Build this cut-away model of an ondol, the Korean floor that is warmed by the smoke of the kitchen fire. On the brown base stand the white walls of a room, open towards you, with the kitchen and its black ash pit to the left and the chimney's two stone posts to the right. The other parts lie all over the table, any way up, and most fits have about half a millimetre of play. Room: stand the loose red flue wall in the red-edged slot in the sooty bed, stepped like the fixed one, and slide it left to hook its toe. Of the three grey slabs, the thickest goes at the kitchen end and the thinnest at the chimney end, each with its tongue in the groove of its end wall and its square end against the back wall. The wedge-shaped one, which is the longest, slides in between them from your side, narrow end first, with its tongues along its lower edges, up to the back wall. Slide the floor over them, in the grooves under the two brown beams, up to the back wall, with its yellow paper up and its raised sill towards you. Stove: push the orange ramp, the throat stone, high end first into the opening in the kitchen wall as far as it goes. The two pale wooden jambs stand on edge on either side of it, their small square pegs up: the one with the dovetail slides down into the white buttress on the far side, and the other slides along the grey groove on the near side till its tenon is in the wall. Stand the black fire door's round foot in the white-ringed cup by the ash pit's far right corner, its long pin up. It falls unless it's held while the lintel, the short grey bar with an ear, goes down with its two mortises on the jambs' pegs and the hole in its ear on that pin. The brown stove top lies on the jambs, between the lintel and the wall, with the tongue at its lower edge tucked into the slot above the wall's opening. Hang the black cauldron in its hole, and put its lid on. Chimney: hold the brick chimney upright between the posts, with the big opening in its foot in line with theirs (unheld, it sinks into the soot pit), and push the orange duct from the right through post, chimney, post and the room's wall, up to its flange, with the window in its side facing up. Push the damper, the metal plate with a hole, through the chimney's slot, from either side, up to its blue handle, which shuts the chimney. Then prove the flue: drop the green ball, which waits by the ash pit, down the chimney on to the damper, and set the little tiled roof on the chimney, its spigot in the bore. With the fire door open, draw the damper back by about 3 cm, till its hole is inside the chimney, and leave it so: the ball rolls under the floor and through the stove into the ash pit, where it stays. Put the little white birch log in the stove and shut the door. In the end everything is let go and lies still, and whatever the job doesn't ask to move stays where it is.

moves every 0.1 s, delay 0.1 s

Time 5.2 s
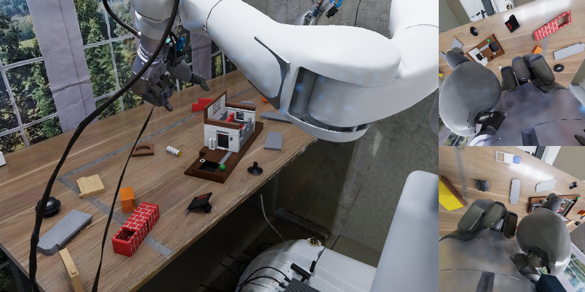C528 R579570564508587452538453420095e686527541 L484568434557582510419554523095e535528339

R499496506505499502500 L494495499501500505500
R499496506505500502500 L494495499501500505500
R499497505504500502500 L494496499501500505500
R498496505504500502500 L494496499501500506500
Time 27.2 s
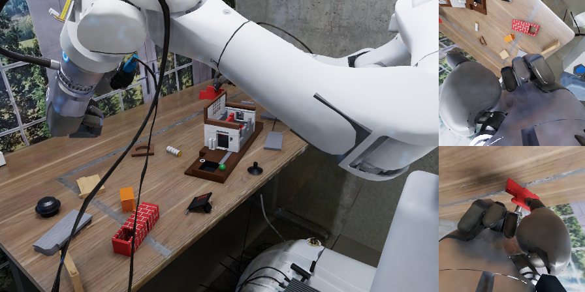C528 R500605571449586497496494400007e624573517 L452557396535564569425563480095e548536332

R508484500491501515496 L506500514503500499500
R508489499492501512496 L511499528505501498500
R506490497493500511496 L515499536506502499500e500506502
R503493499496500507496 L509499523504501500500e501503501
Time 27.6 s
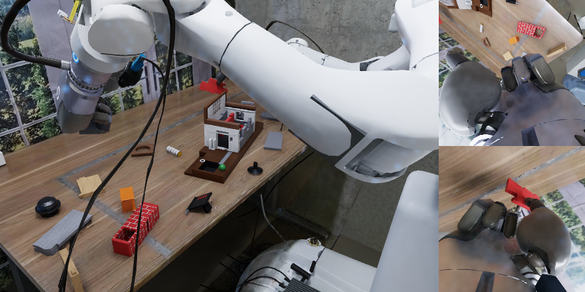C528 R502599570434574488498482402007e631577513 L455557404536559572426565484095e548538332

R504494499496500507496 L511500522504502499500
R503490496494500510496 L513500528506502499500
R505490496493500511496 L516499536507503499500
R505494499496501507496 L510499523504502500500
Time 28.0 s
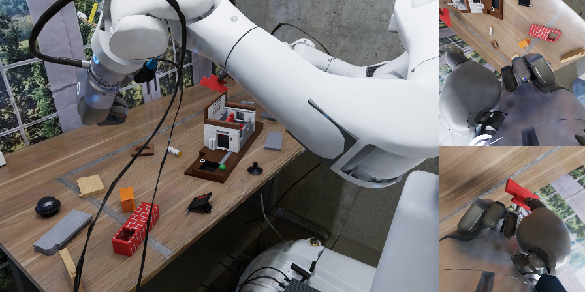C528 R503596569426565482502475403007e635580509 L459557415539554575426567490095e548541333

R505494500496501507496 L510499523505503500500
R504491496494500509496 L511498529507503500500
R506491496493500511496 L515499536508505500500
R505495499496500507496 L510498523505503500500
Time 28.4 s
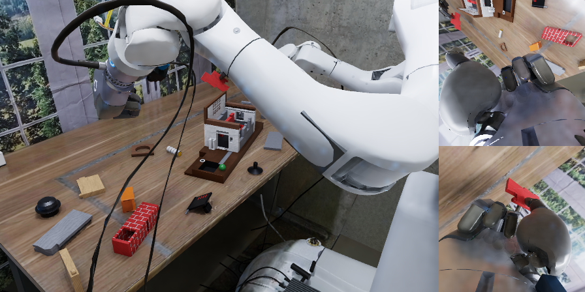C528 R505593567419554478505469405007e639582505 L464556425542548577426567499095e548546336

R506496499496501507496 L510498523506503500488
R505491497494500510496 L512497530508504501488
R506491496493500511496 L516498537509506501500
R506495500496501506496 L510498524505504500500
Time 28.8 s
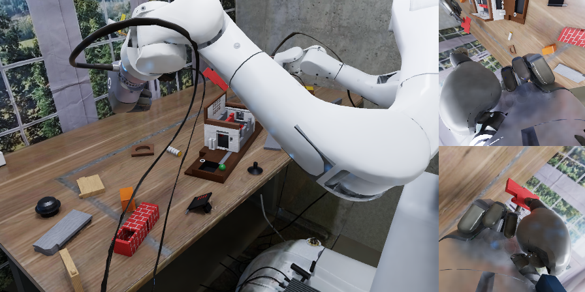C528 R507590566413542474510463408007e642584500 L468556436546541579426566509083e548551339

R505495498496501507496 L510498523506504500491
R505491496495500510496 L512497530508505501491
R507492496493500511496 L517499537509507501500
R506496499496500506496 L511499524505504501500
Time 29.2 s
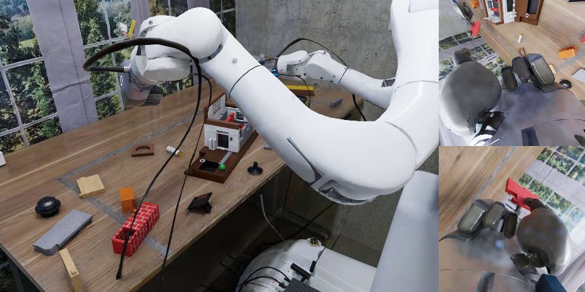C528 R509588564409530471515458410007e644585495 L473555446550534579426564520074e548556343

R505496498496500506496 L511498523505504501491
R505492496494500510496 L512497530508506502491
R506492496493500511496 L516498537509507501500
R505498499495501506496 L510500523505504500500
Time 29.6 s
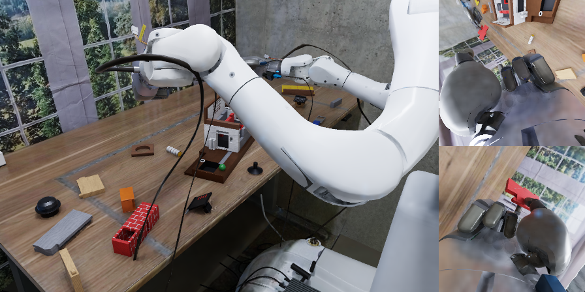C528 R511585563407517469520454414007e645586491 L477555457555528579426561530066e547560348

R505497498496501506496 L510498523505504501491
R506493496494500510496 L512497530507505502491
R507493496493500511496 L515499536509507501500
R506499499496500506496 L509500523506505501500
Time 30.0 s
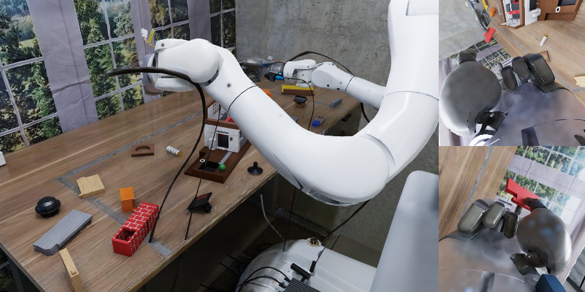C528 R513582561405504468526451417007e646587487 L482554467560522577428556541057e547564353

R505497498496500506496 L509499523505504501491
R506493497494500509496 L511498529506505502491
R506493495493500511496 L515498536507507502500
R505498498495500506496 L509499523505504501500
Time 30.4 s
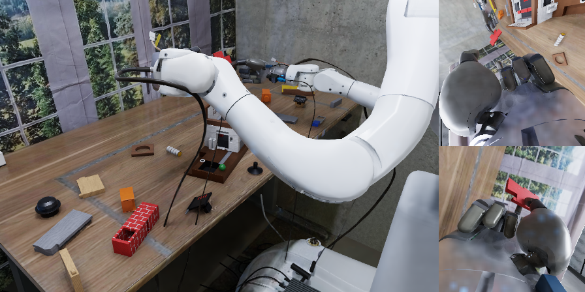C528 R514579560406491468533449421007e646587483 L486554478565518574430551550048e546568359

R505498498495500506496 L509499524505504501491
R506493497494500509496 L511499530506505502491e494504516
R506493495493500511496 L516498536507506502500e492504520
R504497498496501507496 L511499523504504501500
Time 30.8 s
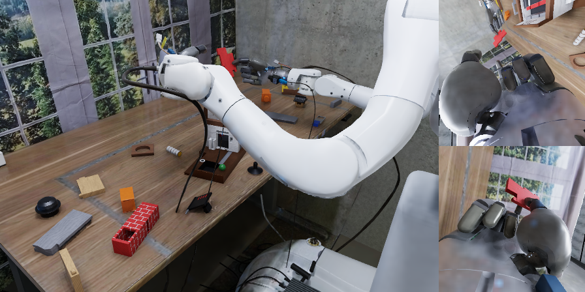C528 R516577558408477468539447425007e646587480 L490553488569514571432544558039e545570365

R504498498496501506496e504500499 L510499524503504501492
R506494497494500509496e504500499 L511498530505504502492
R506494494494499510496 L515497537506506502500
R503498496496500506496 L510498524503504501500
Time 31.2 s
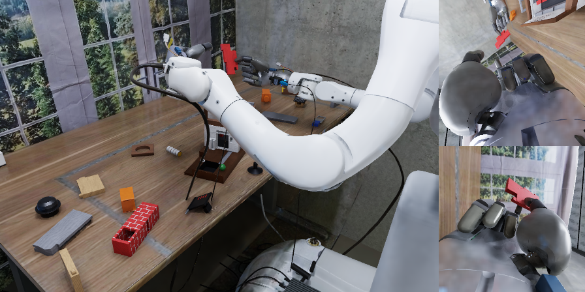C528 R518574556411465470546447429007e646587478 L495553499573511568434539564031e543571372

R503497497495500507496 L510497524501502500495
R505493496494500510496e501500498 L512497530501501500495
R506493496493500510496e502500498 L517497536
R503498496496500505496 L511498523
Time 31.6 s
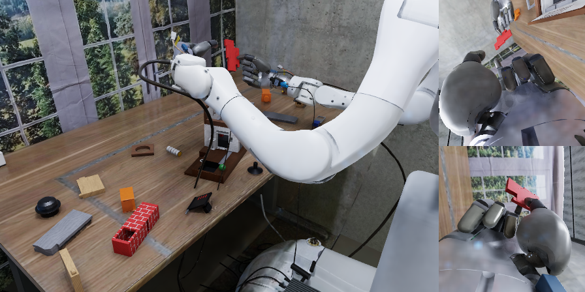C528 R520572555416452473552447433007e646587476 L499553510574511567435539566026e542572379

R503497496496500506496 L511497523
R505493496494500510496 L511498530
R505493495493500511496e500500498 L517496537
R503496497495500506496e504501504 L512497524
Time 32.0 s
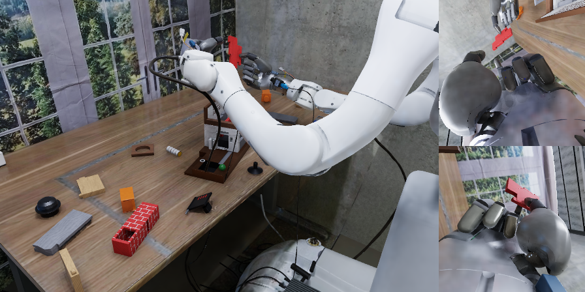C528 R522569554423440477559449437007e645587475 L503552520574510567435539566026e541573386

R502497495496500505496 L512497523
R505492495495500509496 L511498530
R505491495494500510496 L516496534
R503495497496500507496e501500503 L512496524
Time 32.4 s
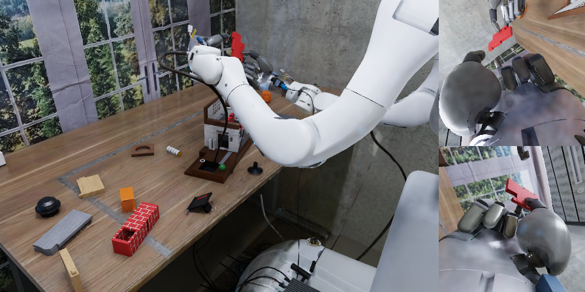C528 R524567552430432480564452440007e645587474 L508552530574510567435539566026e541573393

R501498499498500503496e505501509 L509497519
R499501499 L507498518
L508497518
L507497515
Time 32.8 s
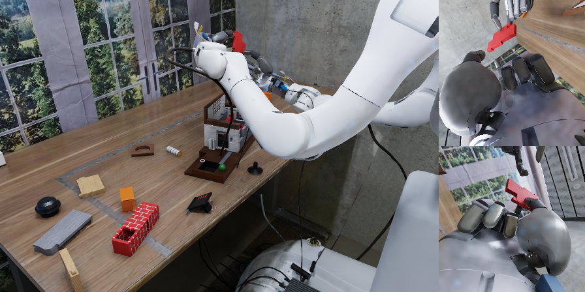C528 R524567551431430481565452441007e646587475 L511551537574510566436539566026e540572398

R500499501 L505498512
R500499501e503501507 L504499510
Re504501508 L504499509
L504498508
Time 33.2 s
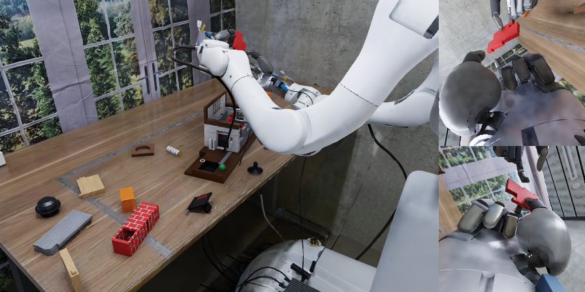C528 R524567551431430481565452441007e647587476 L512551541574510566436539566026e540572401

L504498508
L503498508
R500499502 L503499506
L501499503
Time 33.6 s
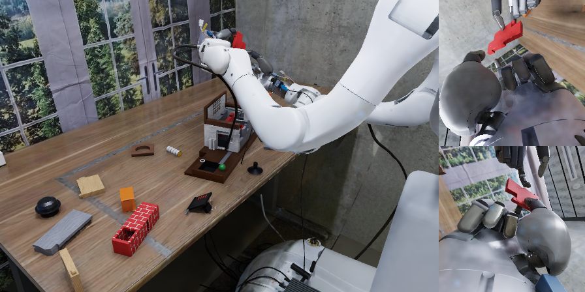C528 R524566551432430481565452441007e647587477 L513550543574510566436539566026e541572403

hold
L501499501
L501499501
L501499501
L501499501
L501499501
L501499501
L501499501
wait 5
L501497511500499500500
L501496519501498501500
L503496516
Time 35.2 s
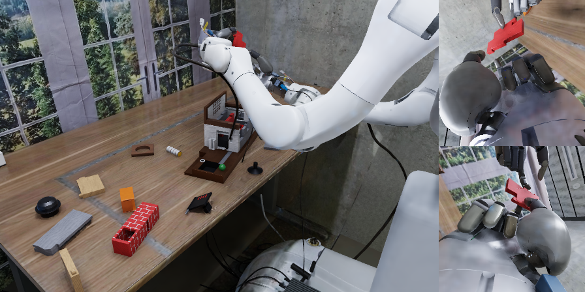C528 R524566551432429481565452441007e647587477 L514549547573510568434538565026e541571406

L503499513
L503500512
L504499511500499500500
L504500509
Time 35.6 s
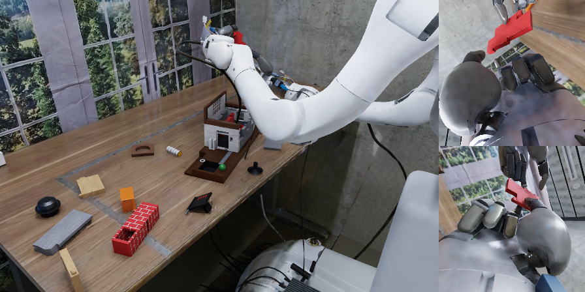C528 R524566551432429481565452441007e647587477 L515549552572510568434537565026e541570410

L505501507
L505501506
L503501503
L503502503
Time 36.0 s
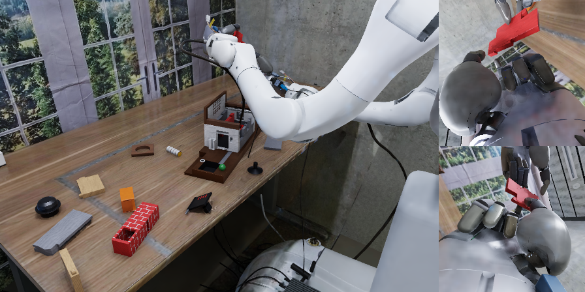C528 R524566551432429481565452441007e647587477 L517549554572510568433537565026e542570412

L504502504
L505502505
L503501503500500500475
L500501501500500500475
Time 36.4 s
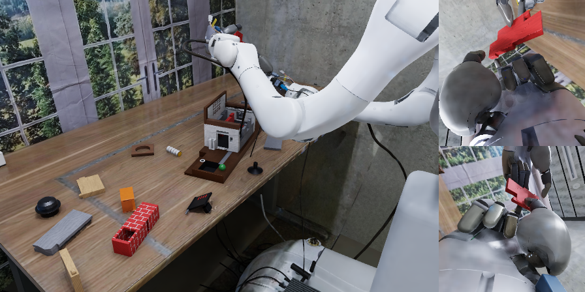C528 R524566551432430481565452441007e647587477 L518549556572510568433537565008e542570412

L499501500500500500494
L499501500500500500494
L499501500500500500494
hold
hold
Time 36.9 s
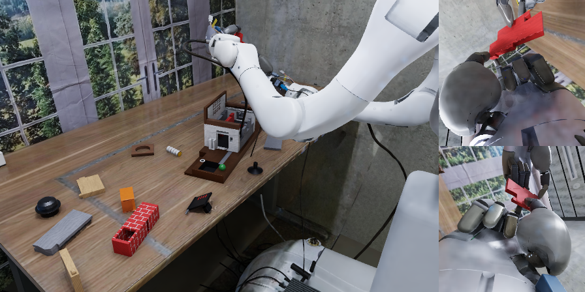C528 R524566551432430482565452441007e647587477 L518549556572510568433537565008e542570413

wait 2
R500500500500500500521
R500500500500500500521
R500500500500500500512
hold
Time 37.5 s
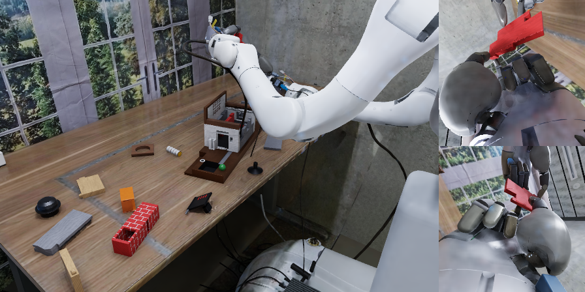C528 R524566551432430481565452441023e647587477 L518549556572510568433537565008e542570413

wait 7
R502502500
R504504501
R508509502
R510513503
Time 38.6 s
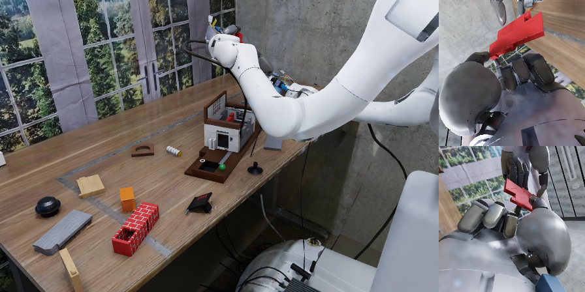C528 R525567552432429481566453441023e648587477 L518549556572510568433537565008e542570413

R508511502
R507509502
R506507501
R507508502
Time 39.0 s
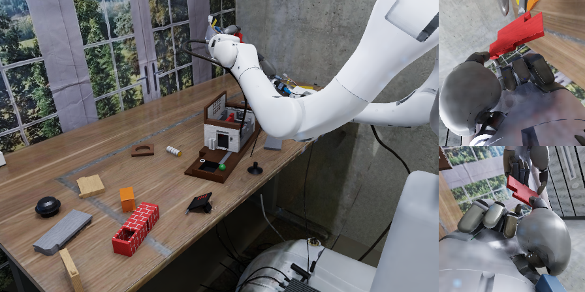C528 R528570552432429481565453441023e649587477 L518549556572510568433537565008e542570413

R506508502
R506508502
R506508501
R505506501
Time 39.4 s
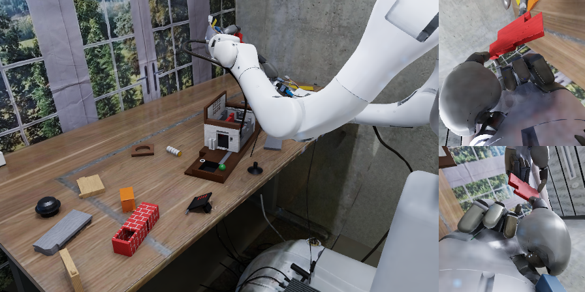C528 R530572553432429481566453441023e650587477 L518549556572510568433537565008e542570413

R503504501
R501502500
R501502500
R501502500
R501502499
R501502500
R501502500
R501502500
R501502500
R501502500
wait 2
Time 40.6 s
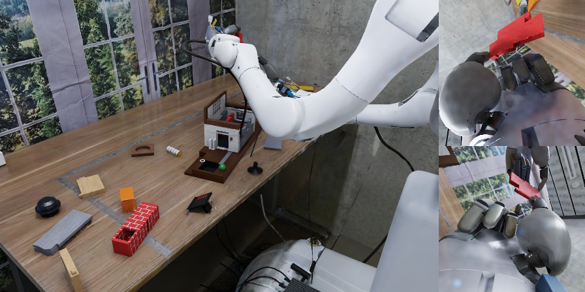C528 R530573553432429481565452441023e652587478 L518549556572510568433537565008e542571411

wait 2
R510501500499496495500 L503508487497499504494
R521502501497491489500 L505516474494498507494
R520502502499493491500 L505515479495498506494
R516495496499493490505 L506515482493498509494
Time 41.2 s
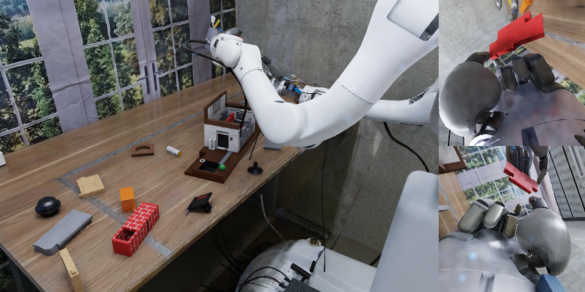C528 R536574554427436477565445447023e663586480 L519553549570519569430536561008e542572406

R513492491497490487505 L506517480490497514494
R515488488498488486512 L507520478488496516494
R513490486498488486510 L509523478488497516494
R511494485498488485515 L510525478489498516494
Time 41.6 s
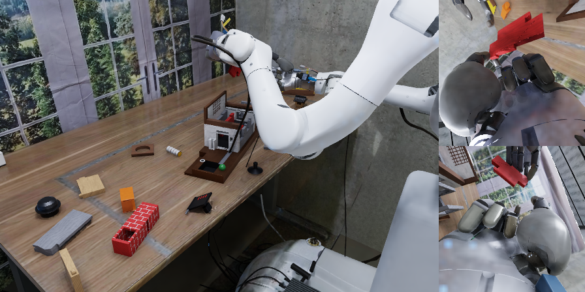C528 R540571550420449469560430461035e677582487 L520561540560543568420529552008e539572397

R509497484498488485512 L509528478489497516494
R508503484499489486515 L509531479488497515494
R507508484499489486511 L510532480488498515494
R504507491499493491505 L508520488493499509494
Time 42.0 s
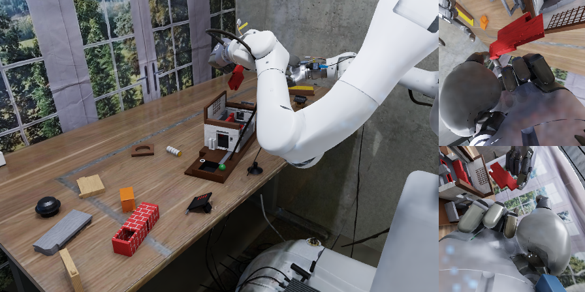C528 R543573542418463457550417475055e685576495 L522572531544565562412518544008e536570390

R504509492500494491510 L507520490494499509494
R504515488498492489510 L505526486492497512494
R503512491499493491505 L506524488492498510494
R502515493499493492505 L509525490493499509494
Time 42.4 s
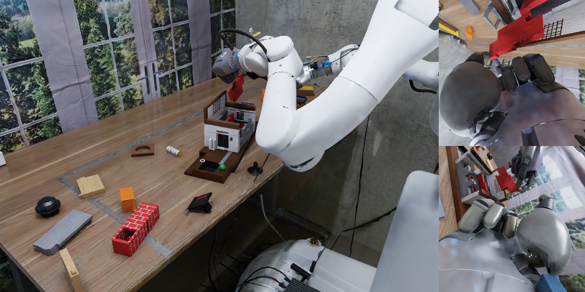C528 R545578538418473450541411481064e688573502 L523581526533576556409510540008e535569387

R502522490498492490500 L505529489492499511494
R503522491499493490500 L507531489492499510494
R503525491499493491500 L506528491494499507494
R503531490498492490500 L505527493496499505494
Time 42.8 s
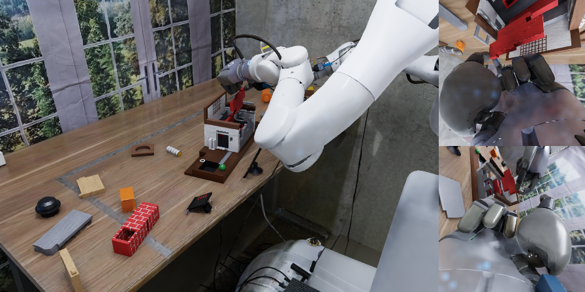C528 R546587535421482442531406487068e687570509 L525591522521584549407501537008e534568387

R503531489498492490500 L502527493496499505494
R501517494499495495500 L502519495497500503494
R500514495499497497500 L502513498
R501517496499497496500 L500510499
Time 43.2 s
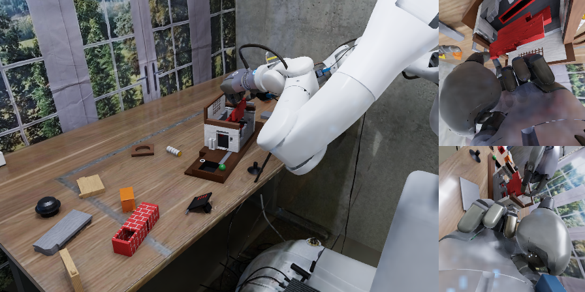C528 R547596532424487436523403492068e685569513 L525598521517587547407498536008e535569386

R502517495499496495500 L500512498
R501514496500497496500 L500511498
R500511497500498497500 L499508499
R501509497 L499506499
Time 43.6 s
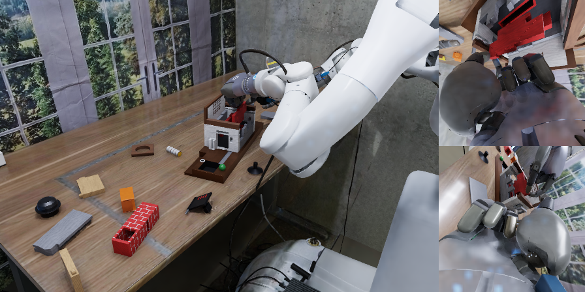C528 R548602530426490434518402494068e684568515 L526602520517587547407498537008e537570385

R501508498500498498500 L499505499
R501508498e498496507 L499506499
R500508498500498498500 L499506499
R500507497 L499506499
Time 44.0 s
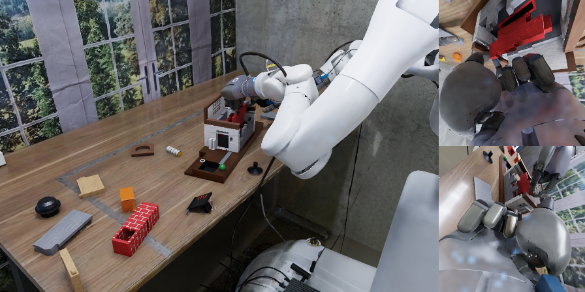C528 R549605529427492432516401494068e684567517 L525603520517587547407498536008e537570384

R500504498 L499504499e505504499
L499502499e505504500
hold
hold
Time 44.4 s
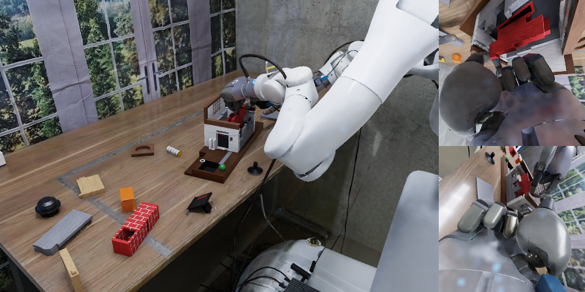C528 R549605529427492432516401495068e684567517 L525604520517587546407498536008e539571384

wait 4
L499501501501498501494
L497501502502497502494
L499504501
L501507500
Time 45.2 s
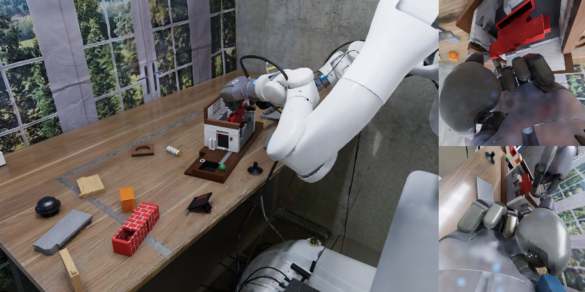C528 R549606529427492432516401495068e684567517 L524604520514586549406496534008e540572384

L501505500
L502503500
hold
hold
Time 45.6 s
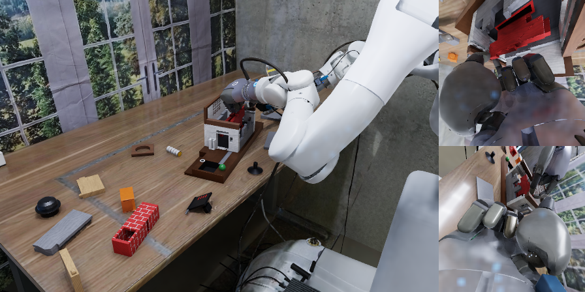C528 R549606529427492432516401495068e684567517 L524605521514586549406496534008e541573384

hold
L501503500
L501504500500499501494
L501505500
L502505500
L500504500
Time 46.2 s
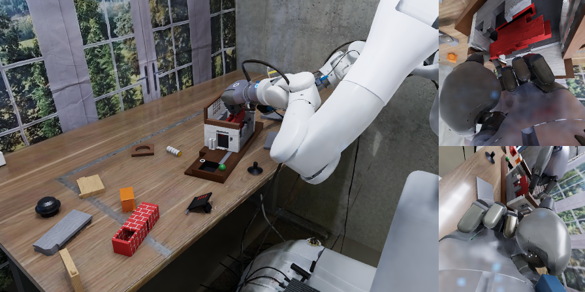C528 R549606529427492432516401495068e684567517 L524607521512586549406495533008e541573385

hold
hold
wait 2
L501503500
L501506500500499501495
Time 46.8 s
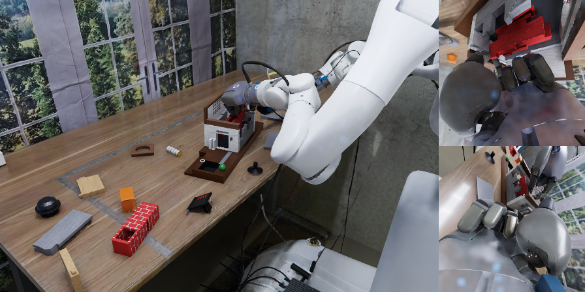C528 R549606529427492432516401495068e684567517 L524607521512586549406495533008e542574385

L500509500
L501510499
L501509499
L501511499
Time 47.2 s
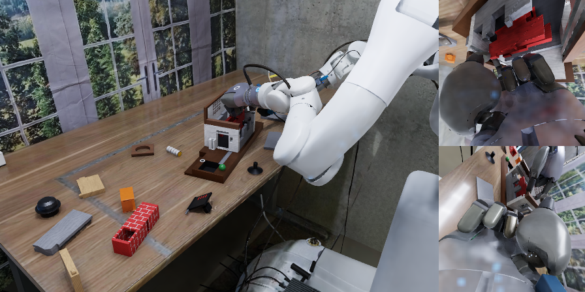C528 R549606529427492432516401495068e684567517 L524608521510586550405493532008e543574384

L502514499499500500495
L502514499
L502514499
L502514499
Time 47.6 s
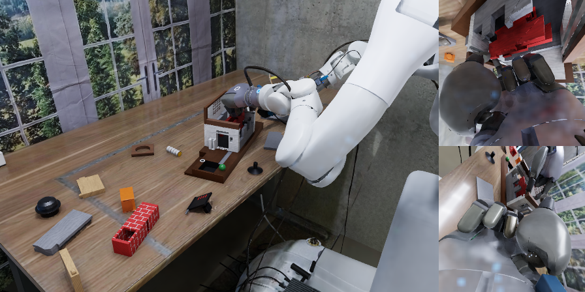C528 R549606529427492432516401495068e684567517 L524608521509585551405491531008e544575384

L502514499
L502514499
L502514499
L502514499
L502514499
L502514499
L502514499
L502514499
L502514499
L502514499
L502514499
L501511498498501498495
L501509498498501498495
L501506498498501498495
L500500500500500500495
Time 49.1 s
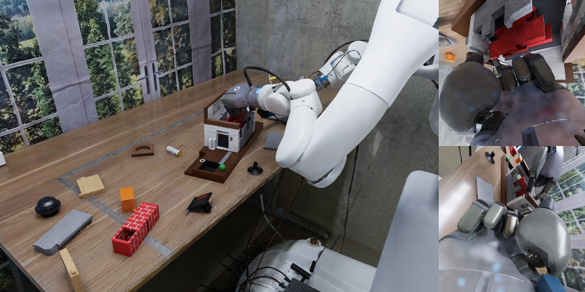C528 R549606529427492432516401495068e684567517 L524609521510585551406492532008e544575384

L500500500
hold
hold
hold
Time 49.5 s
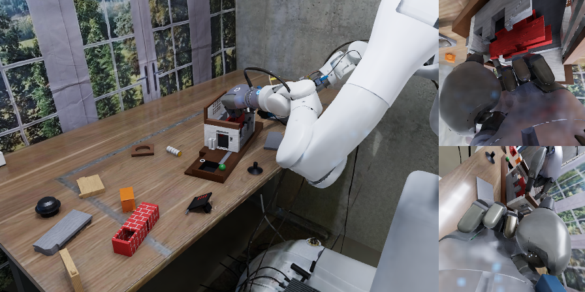C528 R549606529427492432516401495068e684567517 L524609521509585551406491532008e544575383

hold
L500499498499501499495
L500500497498502498495
L500500497
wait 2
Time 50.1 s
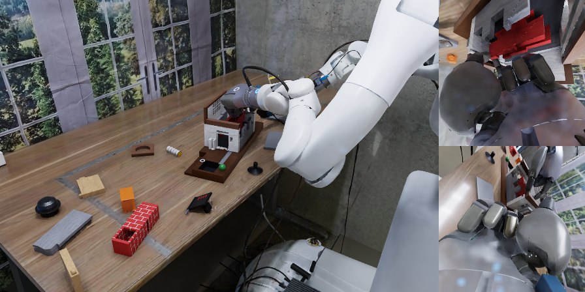C528 R549606529427492432516401495068e684567517 L524609520511586550406493533008e543574383

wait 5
L500503500
L500505500
L500507500
L500508500500499500495
L500508499
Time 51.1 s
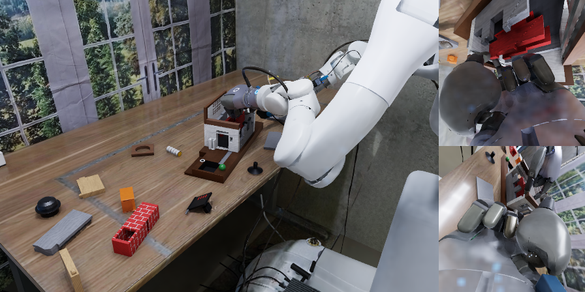C528 R549606529427492432516401495068e684567517 L524610520512586550406493533008e543574383

L501508500
L500506500
L500504500
L501503500
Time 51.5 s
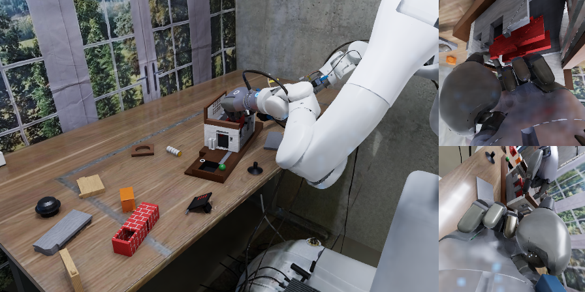C528 R549606529427492432516401495068e684567517 L524611520511586550406493533008e544575382

L501502500
L500502500
L500502500
L501502500
L501502500
L500502500
L500502500
L501502500
L501502500
L500502500
L499502498
L498502495
L498502493
L497502493
L498501496
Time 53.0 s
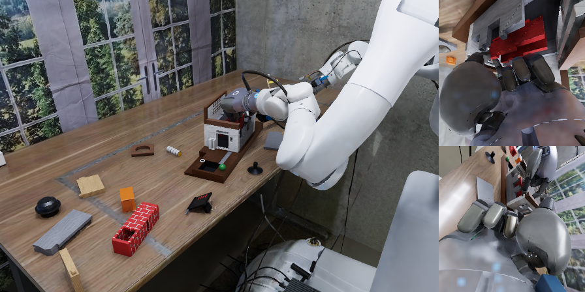C528 R549606529427492432516401495068e684567517 L524612518511586550406493533008e544574381

L499501498
L499502499
L499502499
hold
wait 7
